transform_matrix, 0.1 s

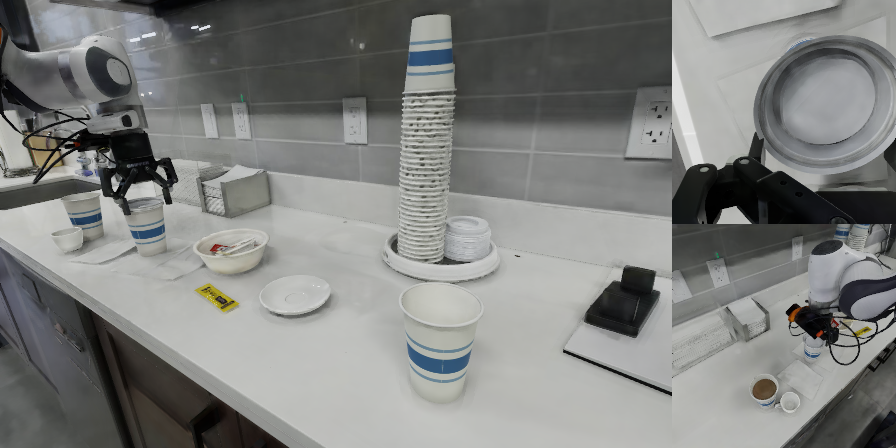R 508 227 111, -2 -14 -99, 100 -6 -1, 87. Camera 133 -581 337, 75 57 -34, 59 -80 -5
matrix: 0.062 0.998 -0.017 0.508 0.988 -0.064 -0.140 0.227 -0.141 -0.008 -0.990 0.111; gripper: 0.087

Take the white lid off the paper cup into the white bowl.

matrix: 0.061 0.998 -0.009 0.509 0.989 -0.062 -0.134 0.227 -0.135 -0.001 -0.991 0.110
